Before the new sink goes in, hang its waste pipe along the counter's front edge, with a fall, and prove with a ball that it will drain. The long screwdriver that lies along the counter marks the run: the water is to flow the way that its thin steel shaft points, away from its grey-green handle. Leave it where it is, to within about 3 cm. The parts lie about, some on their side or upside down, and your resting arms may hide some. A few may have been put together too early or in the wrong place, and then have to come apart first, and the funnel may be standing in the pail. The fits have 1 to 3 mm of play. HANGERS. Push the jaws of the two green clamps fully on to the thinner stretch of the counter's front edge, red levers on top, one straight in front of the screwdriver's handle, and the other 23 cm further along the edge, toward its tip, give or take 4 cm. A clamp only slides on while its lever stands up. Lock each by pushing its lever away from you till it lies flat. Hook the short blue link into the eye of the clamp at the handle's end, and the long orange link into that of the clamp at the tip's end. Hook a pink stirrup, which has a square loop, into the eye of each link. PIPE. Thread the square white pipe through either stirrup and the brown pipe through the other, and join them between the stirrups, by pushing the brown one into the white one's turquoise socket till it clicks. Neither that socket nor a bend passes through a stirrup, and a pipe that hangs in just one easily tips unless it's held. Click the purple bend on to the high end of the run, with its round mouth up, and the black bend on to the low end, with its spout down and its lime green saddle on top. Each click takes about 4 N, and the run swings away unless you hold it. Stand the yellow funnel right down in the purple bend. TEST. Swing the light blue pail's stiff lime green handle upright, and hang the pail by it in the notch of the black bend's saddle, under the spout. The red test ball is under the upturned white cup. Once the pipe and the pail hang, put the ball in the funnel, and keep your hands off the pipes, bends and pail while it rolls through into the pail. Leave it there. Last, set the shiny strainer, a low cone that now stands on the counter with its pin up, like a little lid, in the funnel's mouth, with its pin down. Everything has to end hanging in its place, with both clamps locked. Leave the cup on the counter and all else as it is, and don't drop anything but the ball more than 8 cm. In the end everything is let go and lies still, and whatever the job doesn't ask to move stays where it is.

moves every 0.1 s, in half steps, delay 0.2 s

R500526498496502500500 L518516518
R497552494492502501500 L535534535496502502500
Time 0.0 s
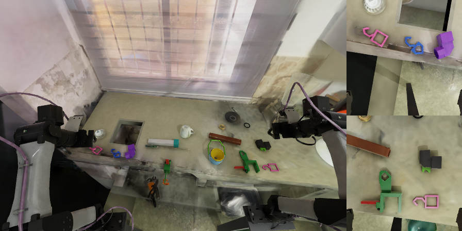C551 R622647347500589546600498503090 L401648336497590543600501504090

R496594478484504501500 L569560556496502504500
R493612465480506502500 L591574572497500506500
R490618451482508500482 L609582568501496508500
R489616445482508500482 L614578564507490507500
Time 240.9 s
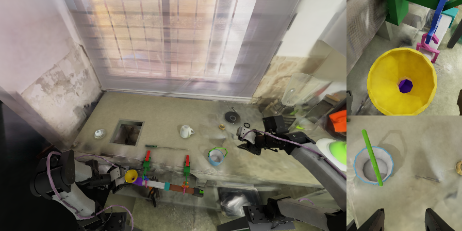C551 R583667345452580536538482591035 L432727323571564531537504407089

R459506466480462524500
R467496473488476519500
R474488480493484517500
R479488486495488514500
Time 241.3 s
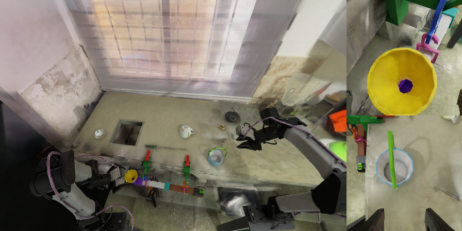C551 R580669344440579513516496599035 L432727323571564531537504407089

R481490488495490512500
R481490490495490512500
R483492491495492511500
R488496495495496507500
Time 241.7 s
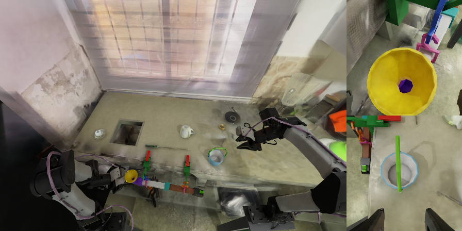C551 R579668343437577511513497599035 L432727323571564531537504407089

R493500495
hold
hold
hold
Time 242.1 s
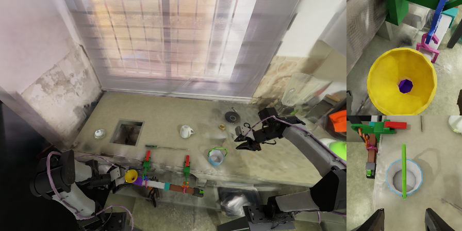C551 R578668342435575508511499599035 L432727323571564531537504407089

hold
R488520503500500500505
R476536504500500500505
R466554505
R464566505
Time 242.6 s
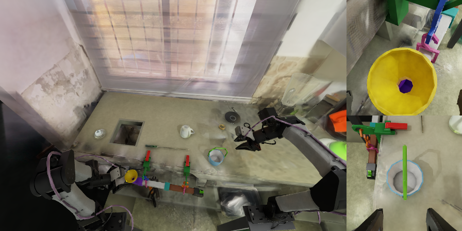C551 R577668342434575507510499599038 L432727323571564531537504407089

R469558513
R473548516502506500500
R478540520504506500500
R481538516502506498500
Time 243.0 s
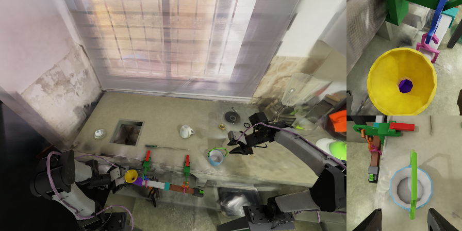C551 R570676341433575504507501600039 L432727323571564531537504407089

R489530513502506498500
R497522510502506496500
R505516508502508496500
R507516505500506496500
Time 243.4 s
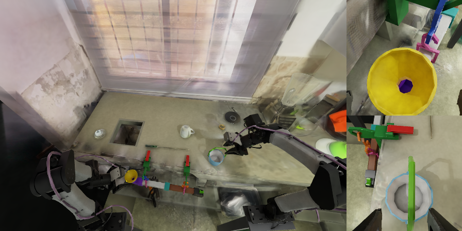C551 R567680343432574505507500600039 L432727323571564531537504407089

R506516503499506494500
R506516501499506494500
R506514501499504494500
R506508501
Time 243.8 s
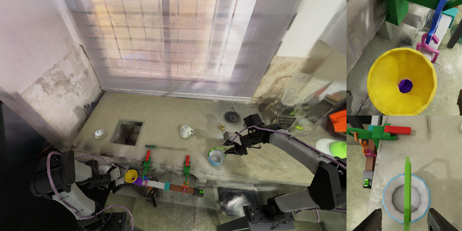C551 R567680343433574506508500600039 L432727323571564531537504407089

R502502502
hold
hold
hold
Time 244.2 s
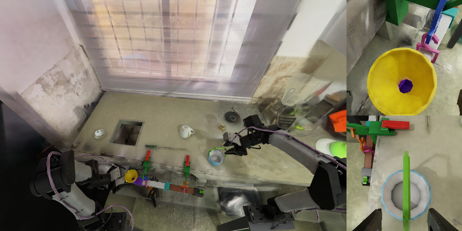C551 R567682343434575507510500600039 L432727323571564531537504407089

hold
R500498498500500502461
R500498498500500502461
R500498500500500502484
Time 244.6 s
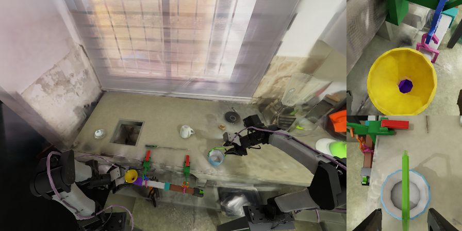C551 R567682343435575507510500599028 L432727323571564531537504407089

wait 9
R498498498
hold
hold
hold
hold
hold
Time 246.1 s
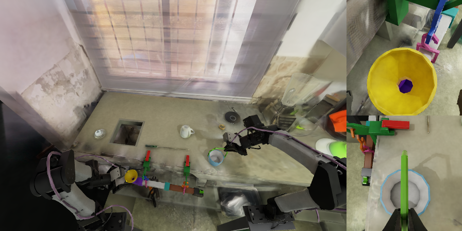C551 R567682343434575506510500600005 L432727323571564531537504407089

hold
R500474500 L515478489497504492500
R500448500 L530456477495506484500
R479416494506500499496 L553416487483512493500
R459390490514500499496 L576384497470518503500
R426388461516504499496 L582376537466510519500
R408400438514512497496 L570390564463494533500
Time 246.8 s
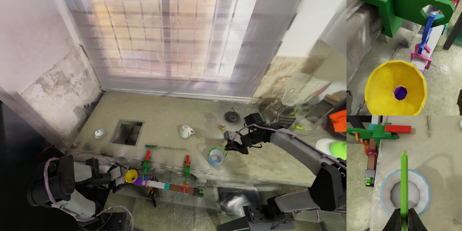C551 R564673342433574507508498600005 L439717322573564524529504404089

R408430414504526498496 L563418579463478537500
R412448412498540500496 L560436587469468537500
R430488412488560501496 L563446599481462530500
R444526411476574500496 L570454608490460525500
